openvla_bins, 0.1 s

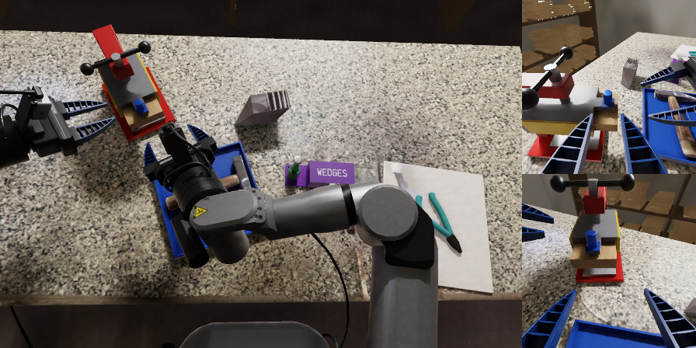R -196 -76 785, -46 -61 65, 88 -44 21, 89. L -321 -122 738, 79 -36 49, 53 81 -26, 35. Camera 848, 6 -34 -94

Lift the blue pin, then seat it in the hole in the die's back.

128 128 128 128 128 128 225 128 128 128 128 128 128 90
